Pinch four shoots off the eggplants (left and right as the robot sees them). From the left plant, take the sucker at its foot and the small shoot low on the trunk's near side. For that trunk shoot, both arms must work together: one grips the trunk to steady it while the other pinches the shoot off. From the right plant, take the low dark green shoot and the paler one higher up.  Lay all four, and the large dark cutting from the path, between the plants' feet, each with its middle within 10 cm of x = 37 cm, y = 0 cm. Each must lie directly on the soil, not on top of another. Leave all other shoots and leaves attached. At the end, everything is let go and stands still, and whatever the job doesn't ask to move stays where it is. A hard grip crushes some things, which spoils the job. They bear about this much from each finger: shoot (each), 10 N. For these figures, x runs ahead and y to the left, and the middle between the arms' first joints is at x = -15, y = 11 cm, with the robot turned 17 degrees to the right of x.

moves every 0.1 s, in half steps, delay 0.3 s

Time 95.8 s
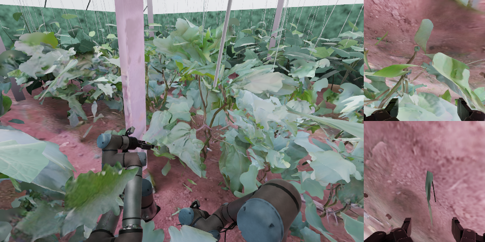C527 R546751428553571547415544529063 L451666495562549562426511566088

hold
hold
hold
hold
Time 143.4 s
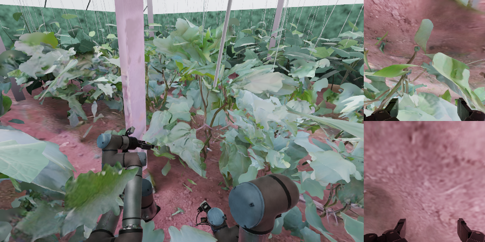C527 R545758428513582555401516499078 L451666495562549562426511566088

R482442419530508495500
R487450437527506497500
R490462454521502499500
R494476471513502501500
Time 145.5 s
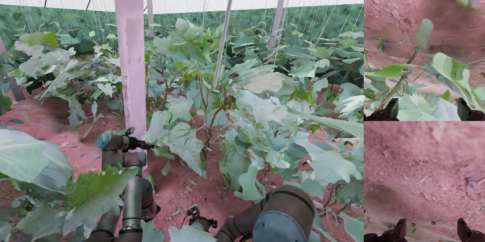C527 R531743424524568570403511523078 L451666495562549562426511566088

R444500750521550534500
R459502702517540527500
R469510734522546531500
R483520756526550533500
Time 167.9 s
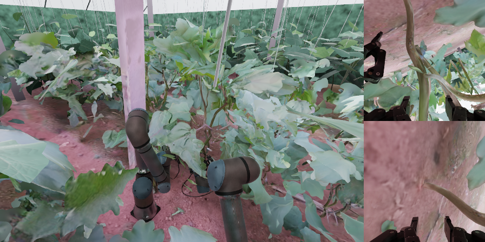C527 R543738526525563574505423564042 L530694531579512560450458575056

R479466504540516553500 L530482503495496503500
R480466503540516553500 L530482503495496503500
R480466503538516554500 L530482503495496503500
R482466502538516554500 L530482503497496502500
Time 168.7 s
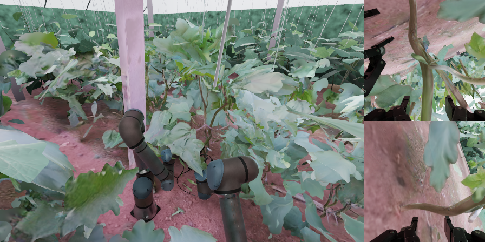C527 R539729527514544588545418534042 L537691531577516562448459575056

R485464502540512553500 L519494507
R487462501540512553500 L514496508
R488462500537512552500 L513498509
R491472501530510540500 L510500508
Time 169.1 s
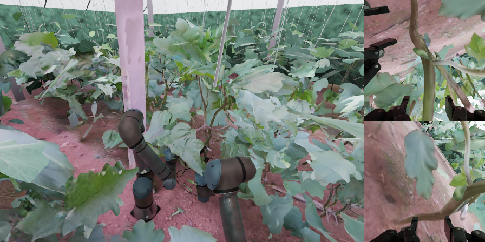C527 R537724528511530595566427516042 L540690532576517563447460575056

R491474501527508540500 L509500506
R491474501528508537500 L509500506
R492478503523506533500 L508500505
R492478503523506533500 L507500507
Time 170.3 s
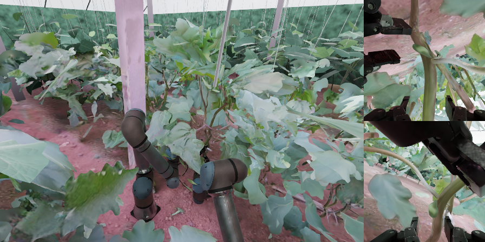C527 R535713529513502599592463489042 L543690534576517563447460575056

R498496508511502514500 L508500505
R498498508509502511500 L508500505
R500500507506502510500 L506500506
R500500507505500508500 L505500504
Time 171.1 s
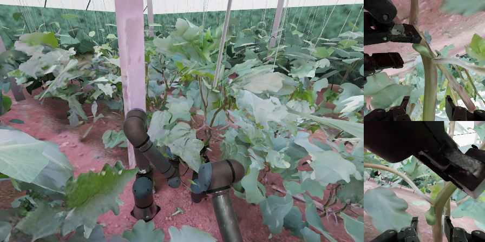C527 R535711530515495599596476484042 L544690535576517563447460575056

R501502509503502505500 L505498504
R501502509503502505500 L505498504
R501502509503502505500 L505500504
R503502508503502505500 L505500504
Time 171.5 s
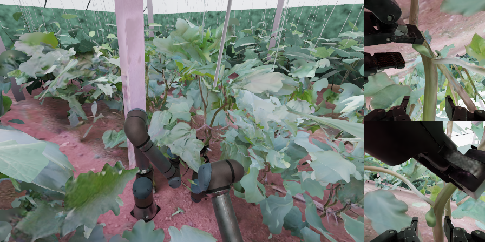C527 R535711531515494599596478484042 L545690535576517563447460575056

R501502506 L504500502
R501504506503500505500 L504500502
R501504506503500505500 L502500503
R500504504 L502500503500500500460
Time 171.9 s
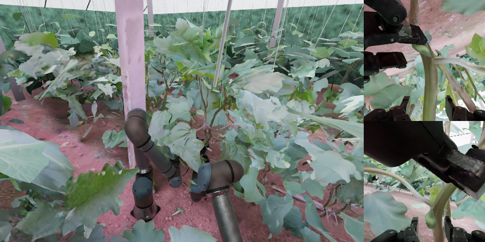C527 R535710532516493598597481483042 L545690536576517563447460575056

R500504504 L501498502500500500460
R499504503 L501498502500500500460
R499504503
R498504501 L500500500500500500460
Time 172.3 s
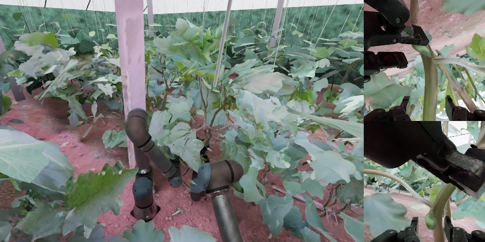C527 R535710533516492598597483482042 L545691536576517563447460575056

L500500500500500500465
L502502496500502500479
L502502496500502500479
L502502496500502500479
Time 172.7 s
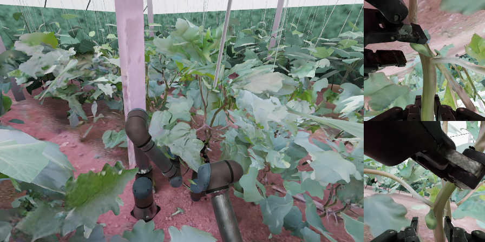C527 R535711533516492598597483482042 L545690536576517563447460575021

L502502496
L502502496
L502502496
L502502496
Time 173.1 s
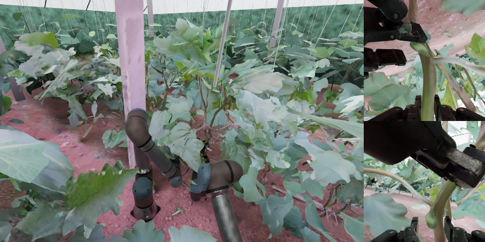C527 R535711533516492598597483482042 L545690536576517563447460575021

L502502496
R502498503 L502502496
R501498506 L502502496
R504498510 L502502496
R503496512 L502502496
R503496512 L502502496
R505498511 L502502496
R505500511 L502502496
R505500511 L502502496
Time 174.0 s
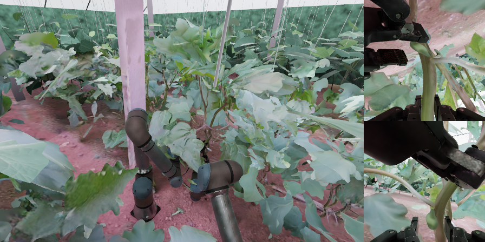C527 R535711534516492598597483482042 L545690536576517563447460575021

R505500511 L502502496
R505500511 L502502496
R504500510 L502502496
R504500510 L502502496
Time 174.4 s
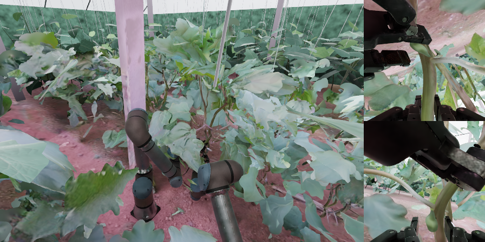C527 R535710535516492598597483482042 L545690536576517563447460575021

R504500510 L502502496
R504500510 L502502496
R504500510 L502502496
R503500508 L502502496
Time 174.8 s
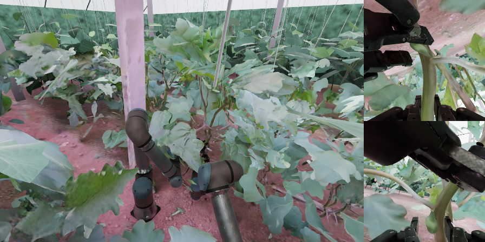C527 R535710536516492598597483482042 L545690536576517563447460575021

R501500506 L502502496
R502502503 L502502496
R502502503 L502502496
R502502503500500500479 L502502496
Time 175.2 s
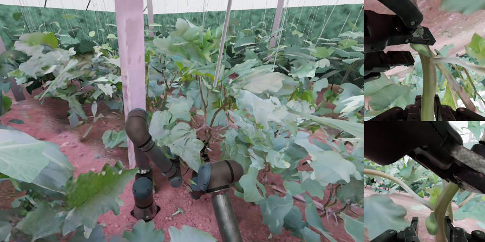C527 R535710537516492598597483482042 L545690536576517563447460575021

R501502502500500500479 L502502496
R501500502500500500479 L502502496
L502502496
R500500500500500500494 L502502496
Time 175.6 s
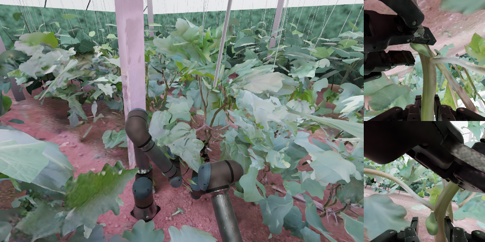C527 R535710537516492598597483482042 L545690536576517563447460575021

L502502496
L502502496
L502502496
L502502496
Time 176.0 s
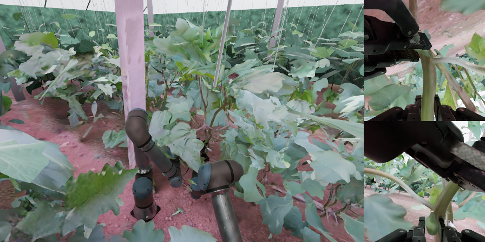C527 R535710537516492598597483483022 L545690536576517563447460575021

L502502496
L502502496
L502502496
R500502496 L502502496
R499502494 L502502496
R499502494 L502502496
R499504491 L502502496
R499504491 L502502496
R498506489 L502502496
R498506489 L502502496
R499504491 L502502496
R501504490 L502502496
R501504490 L502502496
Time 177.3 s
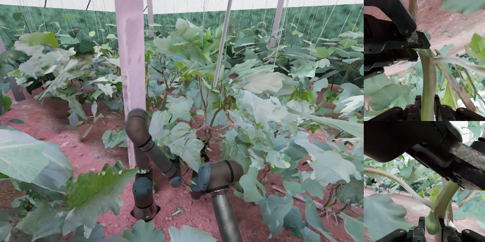C527 R535711536516491598597483483022 L545690536576517563447460575021

R501504490 L502502496
R501502490 L502502496
R499502491 L502502496
R496502490 L502502496
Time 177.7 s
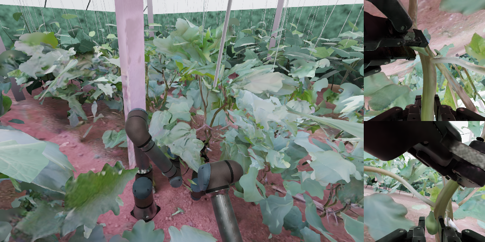C527 R535711535516492598597483483022 L545690536576517563447460575021

R496502490 L502502496
R496502490 L502502496
R496502490 L502502496
R497502492 L502502496
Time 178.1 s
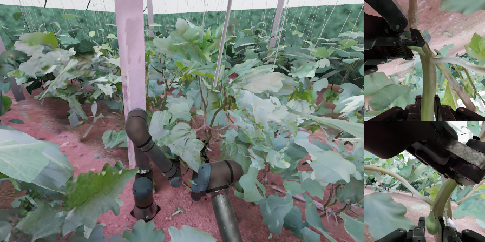C527 R535712535516492598597483482022 L545690536576517563447460575021

R499500494 L502502496
R497500495 L502502496
R498500497 L502502496
R498498497 L502502496
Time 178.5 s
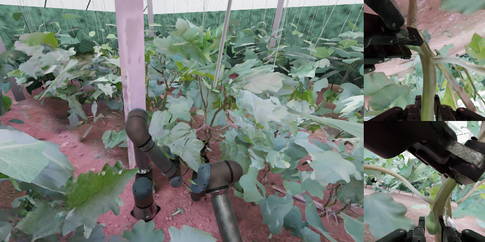C527 R535712534516492598597483482022 L545690536576517563447460575021

L502502496
L502502496
L502502496
L502502496
L502502496
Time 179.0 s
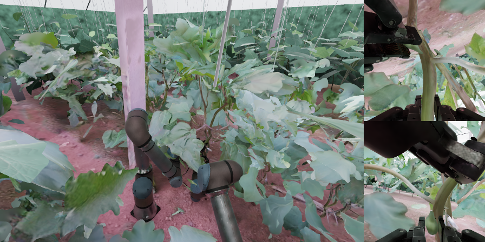C527 R535712533516492598597483482022 L545690536576517563447460575021

L502502496
L502502496
L502502496
L502502496
L502502496
R501512502494502499500 L502502496
R502524503489502497500 L502502496
R505536504482504495500 L502502496
R507544503477504493500 L502502496
R508548502474504493500 L502502496
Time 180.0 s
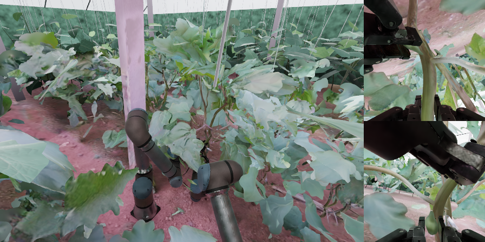C527 R535712534516492598597483482022 L545690536576517563447460575021

R508550502472504494500 L502502496
R507542500478502495500 L502502496
R510542501476504496500 L502502496
R513542501475504494500 L502502496
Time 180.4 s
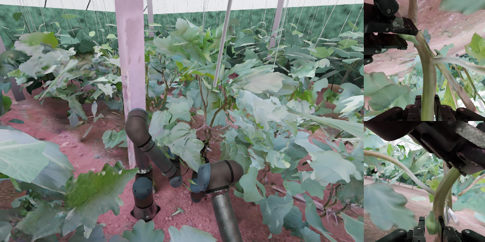C527 R536717534518501598596478483022 L545690536576517563447460575021

R515544502473504495500 L502502496
R518546503472504494500 L502502496
R517542501475504494500 L502502496
R519542500475504494500 L502502496
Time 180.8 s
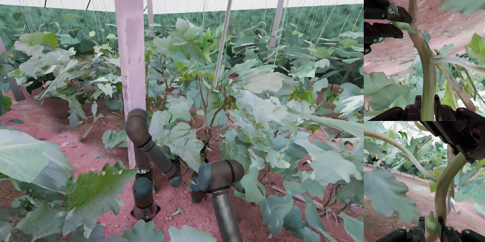C527 R537722534519509598595475484022 L545690536576517563447460575021

R521542499475504494500 L502502496
R522544498475504494500 L502502496
R525546498472504494500 L502502496
R522542498475504494500 L502502496
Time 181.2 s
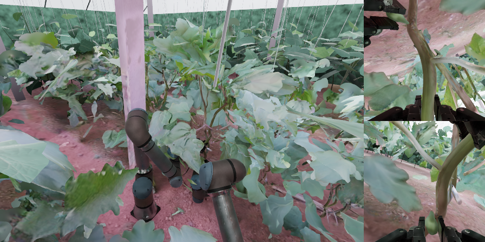C527 R539727535521521596594471485022 L545690536576517563447460575021

R524542497475504494500 L502502496
R525542494475504494500 L502502496
R525542491475506494500 L502502496
R527544490472506494500 L502502496
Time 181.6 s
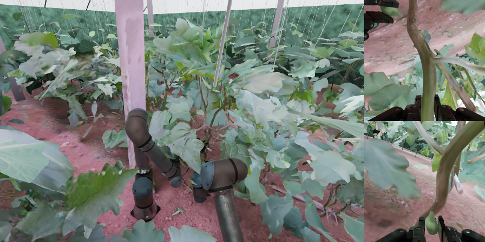C527 R541733534523530593593467487022 L545690536576517563447460575021

R527540490475506494500 L502502496
R526540489475504494500 L502502496
R526540486475504494500 L502502496
R527540483475504494500 L502502496
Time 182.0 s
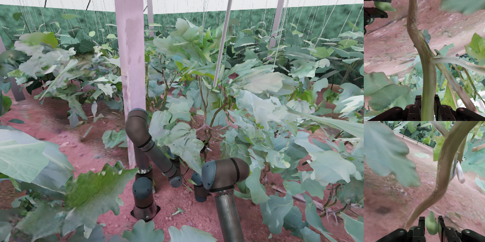C527 R544737534526539588592463489022 L545690536576517563447460575021

R528542480475504494500 L502502496
R527542479475504494500 L502502496
R526542477475504494500 L502502496
R526540474475504494500 L502502496
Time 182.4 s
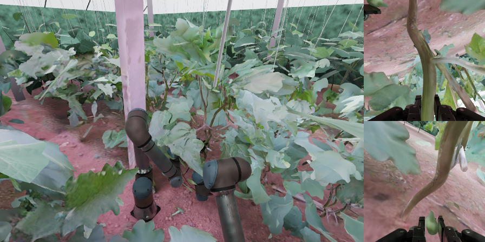C527 R547742532528547584591460492022 L545690536576517563447460575021

R525538472475504494500 L502502496
R525538472475504494500 L502502496
R524538471475504494500 L502502496
R524534473480504494500 L502502496
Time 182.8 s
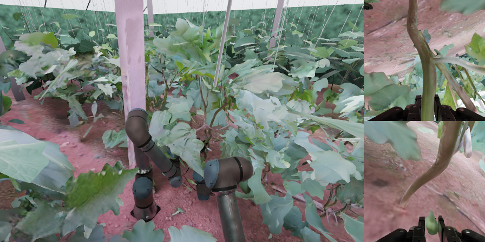C527 R550747529531555578590457494022 L545690536576517563447460575021

R522532472480504494500 L502502496
R521532470481504496500 L502502496
R522532467481504496500 L502502496
R524532466478504495500 L502502496
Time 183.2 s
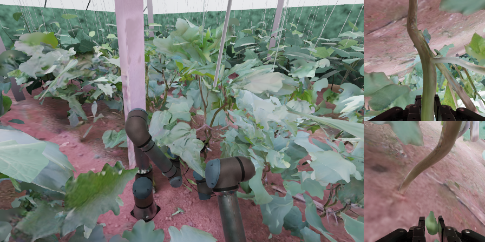C527 R552751526533561572589455497022 L545690536576517563447460575021

R524532466478504495500 L502502496
R524532466478504495500 L502502496
R523530465480504494500 L502502496
R521528466481504496500 L502502496
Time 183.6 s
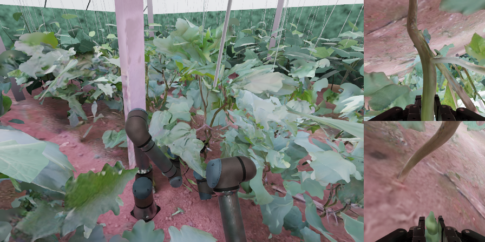C527 R555755522535566566588453500022 L545690536576517563447460575021

R520524468483504496500 L502502496
R519522469485504495500 L502502496
R516520473486504497500 L502502496
R515518474488502496500 L502502496
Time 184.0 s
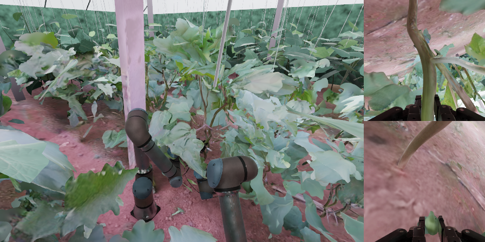C527 R557758519537570561587451502022 L545690536576517563447460575021

R514516477489502497500 L502502496
R513514480489502497500 L502502496
R512512481491502496500 L502502496
R511512484492502498500 L502502496
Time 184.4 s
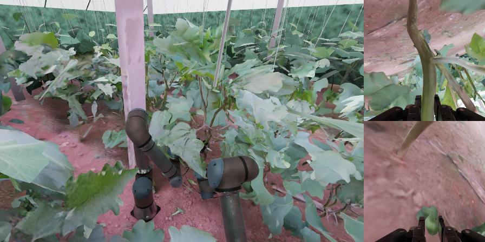C527 R559760515539573556587450504022 L545690536576517563447460575021

R509510485492502498500 L502502496
R509508487494502499500 L502502496
R507508489494502499500 L502502496
R507508489 L502502496
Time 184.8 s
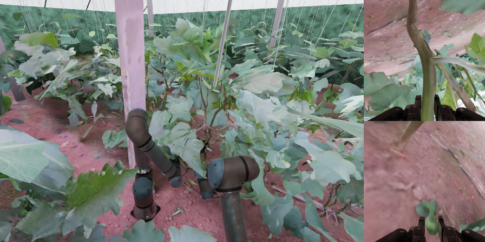C527 R560761513540575553586450506022 L545690536576517563447460575021

R508506490494502499500 L502502496
R508506490 L502502496
R506506491 L502502496
R506506491496500498500 L502502496
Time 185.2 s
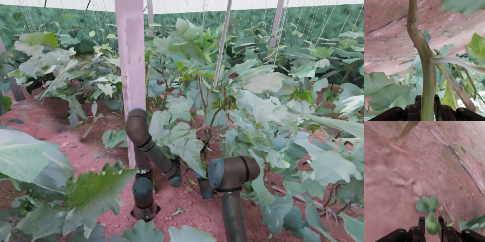C527 R561762512541576551586449506022 L545690536576517563447460575021

R506506491 L502502496
R506506491496500498500 L502502496
R506506491 L502502496
R505504492494502499500 L502502496
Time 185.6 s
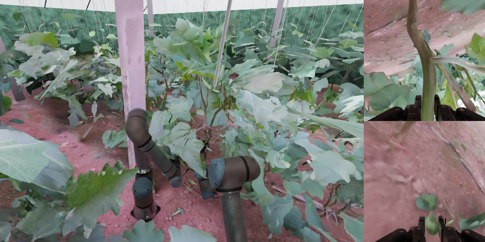C527 R561763511541576549586449507022 L545690536576517563447460575021

R505504492 L502502496
R505504492 L502502496
R506504494 L502502496
R506504494497500499500 L502502496
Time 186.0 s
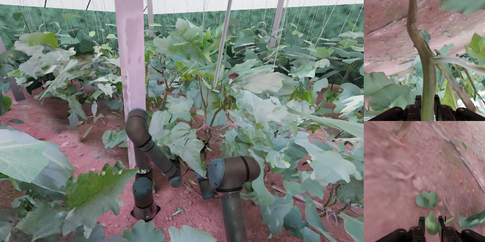C527 R562764510542577548585449507022 L545690536576517563447460575021

R504504495 L502502496
R504504495 L502502496
R502502496 L502502496
L502502496
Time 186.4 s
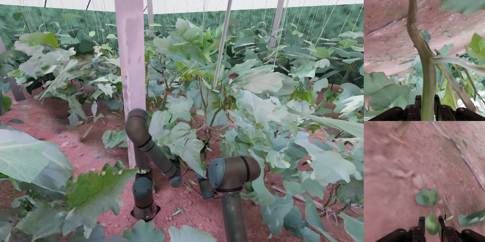C527 R562764509542577547585449508022 L545690536576517563447460575021

L502502496
L502502496
L502502496
L502502496
R500500500500500500507 L502502496500500500529
R500500500500500500507 L502502496500500500529
R500500500500500500507 L502502496500500500529
R500500500500500500507 L502502496500502500529
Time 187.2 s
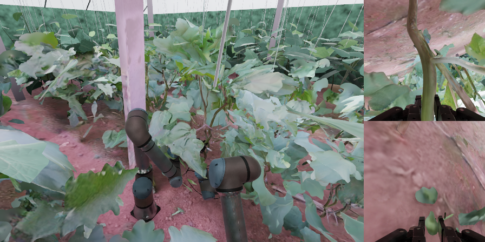C527 R562764509542578547585449508022 L545690536576517563447460575021

L502502496500502500529
L499500498500500500513
hold
hold
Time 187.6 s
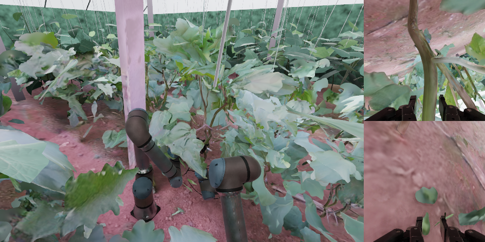C527 R562764509542578547585449508029 L546690536576517563447460575050

L484502486
L459506464
L446510456
L452510461
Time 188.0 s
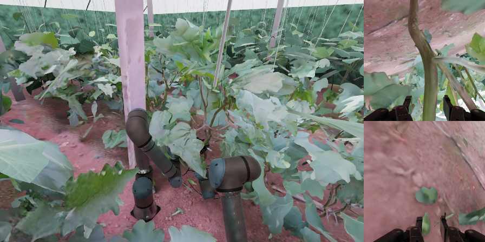C527 R562764509542578547585449508029 L545690536576517563447460575050

L465508475
L480504487
L491502494
L495500496
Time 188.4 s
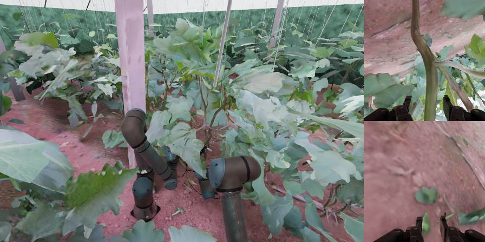C527 R562764509542578547585449508029 L540691532576517563447460575050

hold
hold
R483490487500498500500
R434460447504488502500
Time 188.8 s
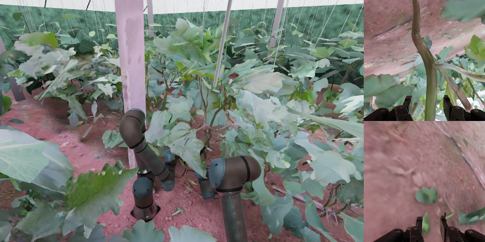C527 R562764509542578547585449508029 L539692530576517563447460575050

R371422385509476504500
R312384306513460506500
R337400326512464504500
R321386267514456508500
